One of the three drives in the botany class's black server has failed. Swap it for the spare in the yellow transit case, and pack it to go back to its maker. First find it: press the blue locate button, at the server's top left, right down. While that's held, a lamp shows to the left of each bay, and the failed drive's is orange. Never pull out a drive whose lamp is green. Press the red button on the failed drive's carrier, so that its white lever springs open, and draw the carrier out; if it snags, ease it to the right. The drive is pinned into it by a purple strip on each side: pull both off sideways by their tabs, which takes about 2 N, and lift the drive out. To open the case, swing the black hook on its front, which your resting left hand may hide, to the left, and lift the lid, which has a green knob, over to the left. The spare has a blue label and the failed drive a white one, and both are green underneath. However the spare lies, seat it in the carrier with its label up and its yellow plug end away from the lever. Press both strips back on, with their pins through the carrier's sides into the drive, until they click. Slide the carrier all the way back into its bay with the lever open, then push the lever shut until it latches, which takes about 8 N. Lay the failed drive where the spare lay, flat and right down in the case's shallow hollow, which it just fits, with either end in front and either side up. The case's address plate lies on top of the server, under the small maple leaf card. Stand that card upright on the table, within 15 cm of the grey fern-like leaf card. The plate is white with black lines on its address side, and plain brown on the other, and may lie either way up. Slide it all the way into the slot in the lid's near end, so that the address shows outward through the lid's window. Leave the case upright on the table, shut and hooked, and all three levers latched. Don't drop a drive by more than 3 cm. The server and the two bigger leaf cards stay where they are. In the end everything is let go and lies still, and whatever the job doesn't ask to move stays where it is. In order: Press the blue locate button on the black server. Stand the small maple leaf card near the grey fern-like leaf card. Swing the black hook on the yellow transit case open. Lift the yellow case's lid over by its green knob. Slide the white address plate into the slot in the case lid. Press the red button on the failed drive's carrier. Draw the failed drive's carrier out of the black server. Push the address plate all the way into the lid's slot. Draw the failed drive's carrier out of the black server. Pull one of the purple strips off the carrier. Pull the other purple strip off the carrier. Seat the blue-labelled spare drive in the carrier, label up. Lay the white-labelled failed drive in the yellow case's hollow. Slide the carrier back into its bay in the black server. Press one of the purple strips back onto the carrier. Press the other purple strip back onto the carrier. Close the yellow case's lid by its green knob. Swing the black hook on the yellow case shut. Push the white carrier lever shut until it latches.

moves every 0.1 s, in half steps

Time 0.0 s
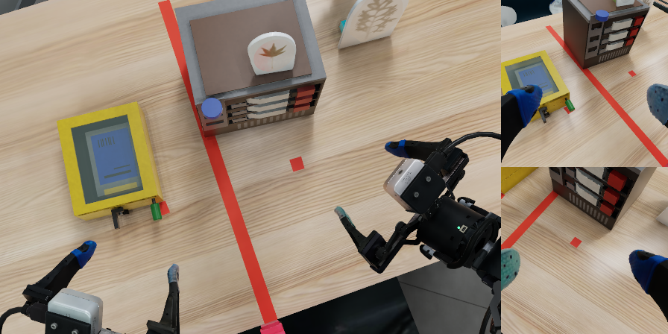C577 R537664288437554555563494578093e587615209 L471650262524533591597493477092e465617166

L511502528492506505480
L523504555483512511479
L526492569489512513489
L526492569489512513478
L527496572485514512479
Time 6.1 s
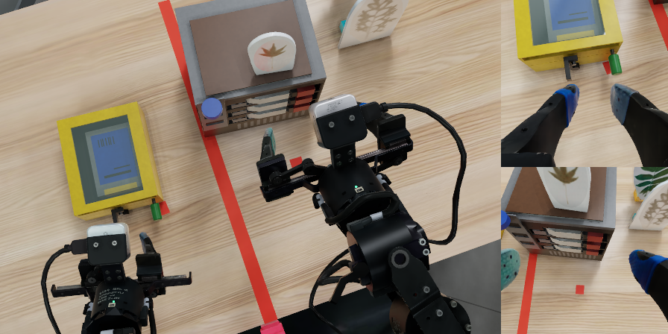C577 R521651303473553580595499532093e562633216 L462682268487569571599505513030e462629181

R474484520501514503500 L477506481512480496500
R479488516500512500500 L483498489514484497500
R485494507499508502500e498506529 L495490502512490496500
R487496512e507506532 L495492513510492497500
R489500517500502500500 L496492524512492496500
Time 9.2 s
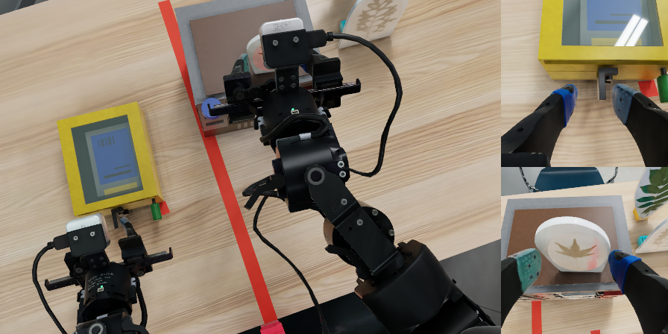C577 R511652323484553583598500519057e551636239 L453692275478564574596501527032e465633189

R498498499500500500489 L472510490
R509478499500500500489 L473510492
R520458499 L473510492
R545468499 L479508494
R568492501504504501490 L487504495
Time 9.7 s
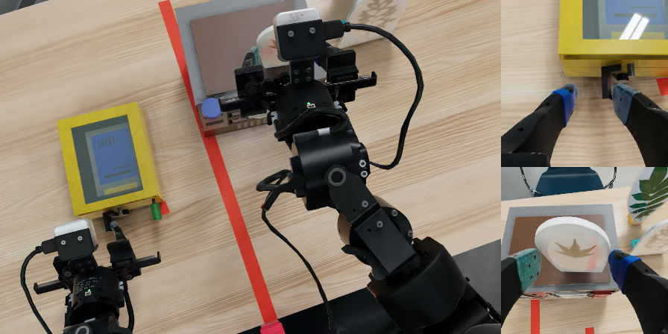C577 R516647322483552584598501519057e555636239 L449694274479564574596501527032e464633189

R580514495 L491500497
R579516493 L499494485
R581512493501504498490 L508490473
R581514493 L515490465
R551508495 L511496474
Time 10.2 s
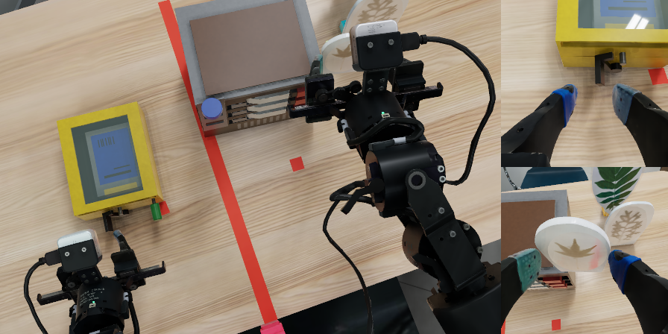C577 R534651321486553584599500517057e567634232 L451692270479564574596501527032e465632185

R551514499499504497490 L524492485
R559518502 L539488491
R574524501 L556488493
R570536506499504497490 L565490496
R565544513498506499490e510494491 L568488501
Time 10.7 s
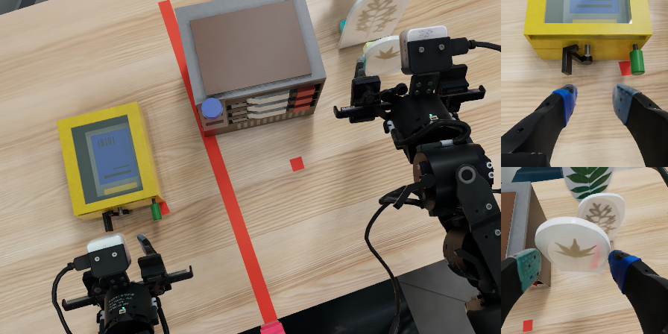C577 R548656323486551585599501516057e572632229 L462688269477563574596503528032e469631183

R561546514496506499490 L567488503
R553550519 L545496510
R546556525 L524506517
R547560530 L515510524
R530532522 L507508515
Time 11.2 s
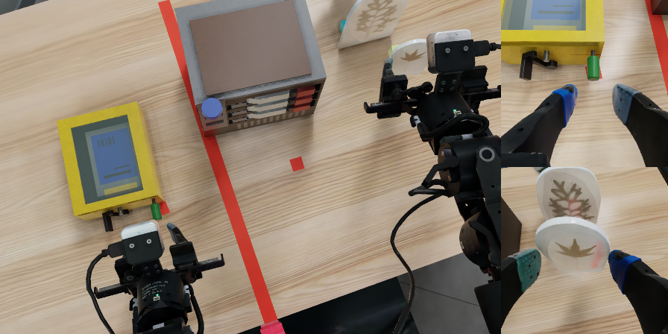C577 R559669328488553584599500514057e573632231 L471688273478563574596501527032e473633185

R531534520498504499490 L503506503
R532542529 L499506497
R540552530499506497490 L499504497
R529536521
R521528518
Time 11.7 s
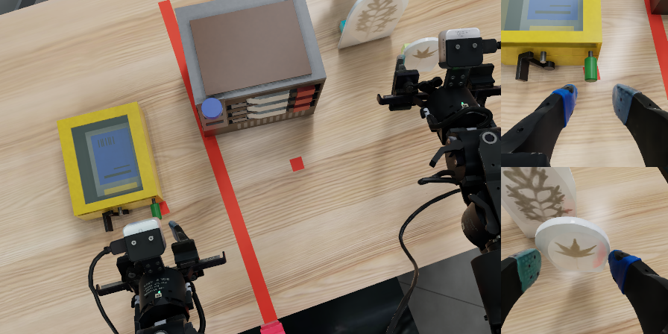C577 R565678333490553584599501511057e572632237 L471688273478564574596502527032e474633186

R521526518
R522526516
R517522512
R515518512
R514514509
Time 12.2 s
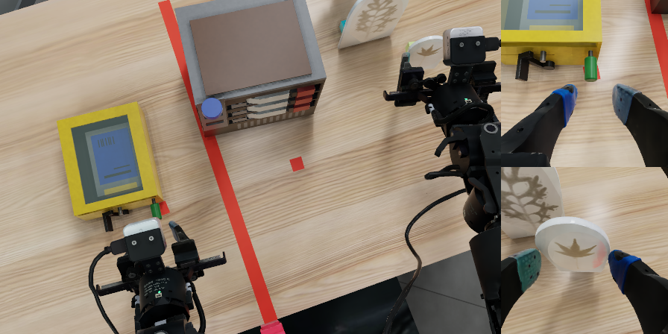C577 R569684337490553584599501511057e571631243 L471688273478564574596502527032e474633186

R512510509
R512510509
R512510509501502498490
R512510509
R506506506
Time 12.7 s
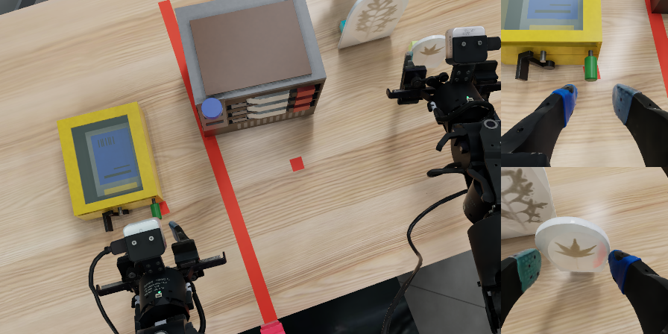C577 R571687338491553584600501510057e570631246 L471688273478564574596502527032e474633186

R503500503
hold
hold
hold
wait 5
R502512501 L497510509
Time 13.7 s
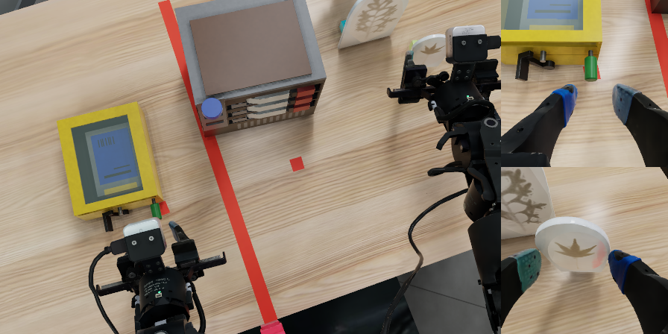C577 R571687339491553585599500510057e570631247 L470689273478564573596502527032e474634187

R503524499500498500490 L491522520
R501532496500496500490 L491522531
R499532496 L491518535
R499520497498498499526 L496508524501500498475
R498508499498500499526 L499502508501500498475
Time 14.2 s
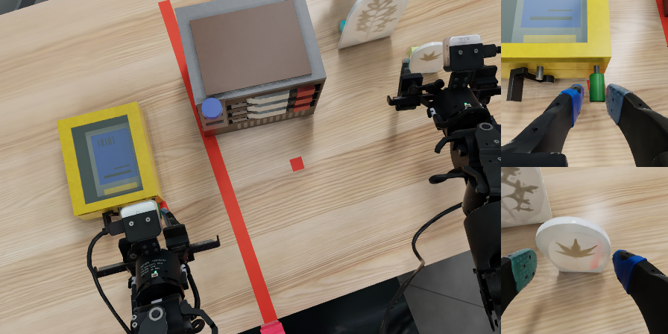C577 R572692338490552585599499512071e569630250 L469693279478564573596503527016e473636193

R496500501500500500518 L502498501501500498488
L500500500
L499500502500500500495
L500500500500500500495
hold
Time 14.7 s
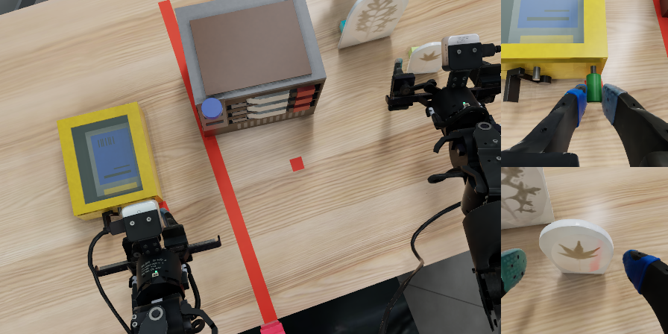C577 R572692338490552585599499512082e569630249 L469693279478564573596503526013e473635192

hold
hold
R503490474 L493470495500500500506
R507480445 L486442491
R508484450 L488448493
R495470456498500499500 L477448492502500501509
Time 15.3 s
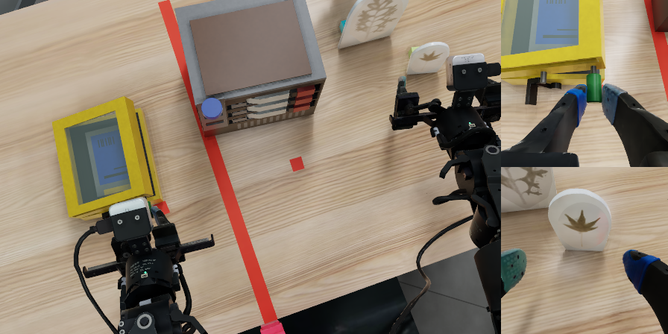C577 R572689330490554584599498513082e572631239 L467684279479564573596502527013e471634189

R480446455497500501500 L466438488
R468436461497498501494 L458442487
R464440470494498500494 L458456487
R458436481495496502500 L460462488
R474456490 L472478490
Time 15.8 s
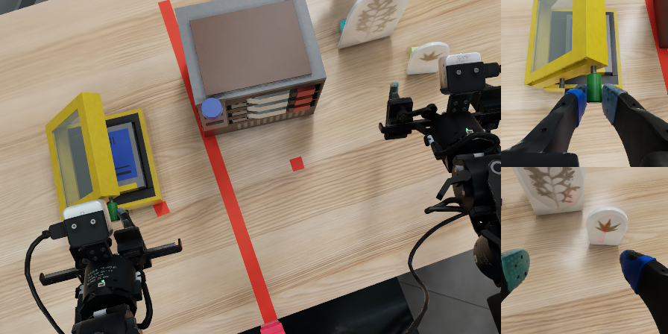C577 R563675323488557581599499515077e576630228 L458672276479564574596501526013e464631184

R475460487497498501500 L470484489
R471454479492500499500 L462480488
R458436481496498501500 L449478483
R472458488 L466486488
R468462488498498499492 L464492487
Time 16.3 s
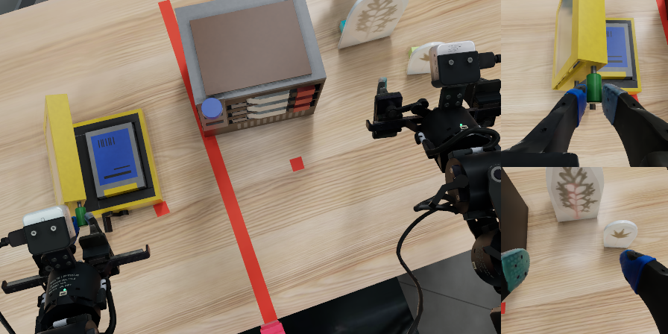C577 R557664319489560579599500514075e576630226 L449668274479564574596501527013e460628182

R460460481492498497492 L456494486
R449446483496494501500 L447494483
R441452491496496501500 L445502482
R433458497496496499500 L443508481
R434464500498494499500 L449510483
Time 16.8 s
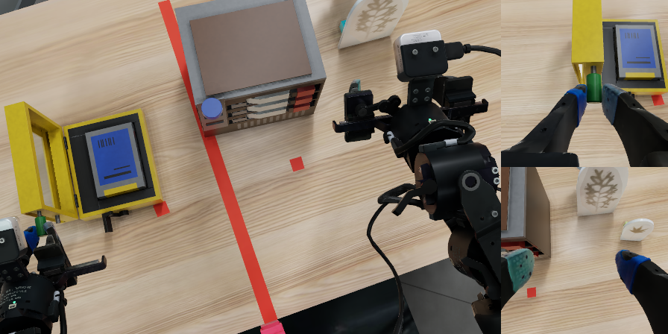C577 R545655315489566574599498516069e573631231 L437667271478564574596501527013e455625180

R433474503498494499495 L459514485
R428482506497496497495 L464516487
R425486507 L466516488
R426494511499496497500 L482510491497500501522
R427500514498496495500e433512533 L495504496497500501522
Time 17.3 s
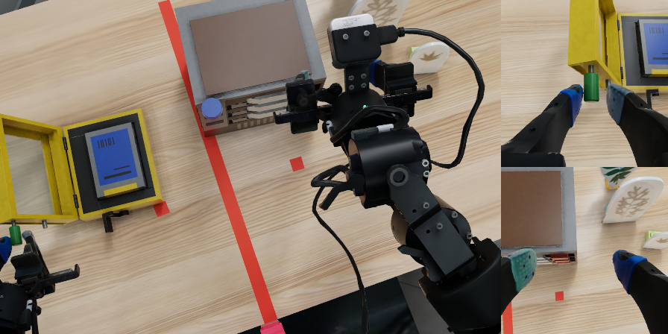C577 R528652317490568573598495518065e564634240 L429670268477564573596502528027e453624180

R422502514495494496500e427510531 L500500500500500500512
R449502507
R450500509499498497500
R440502512498498493500
R419502511496494494500
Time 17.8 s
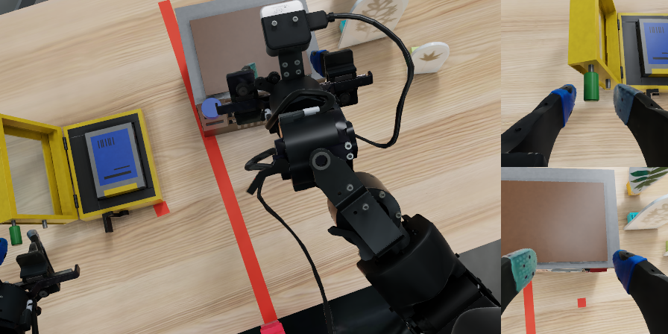C577 R513652319491570571598493520065e550635246 L429670268478564573596502528034e453624179

R452500508
R452502508 L508494477
R449504511498500495500 L516488461
R440502508497496497500 L516488457
R454498509499496497500 L512488468
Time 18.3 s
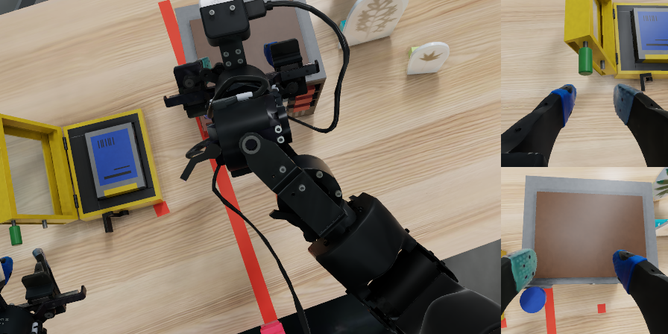C577 R500653321491572569597491522065e540632252 L432669262478565573596502527034e455621174

R472500507 L506490479
R480506510 L502494490
R482512508501500498500e496492518 L499496497
R485516505e498492518
R488510509499498496500
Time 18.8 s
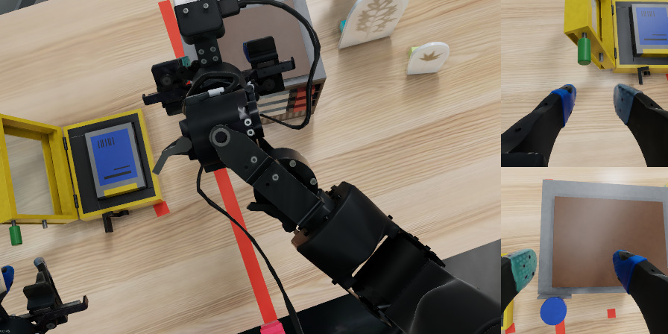C577 R495655323492572568597490523065e537630254 L433668260478565573596502527034e456620172

R493510508
R489508507
R488510504
R490510505
R495506502
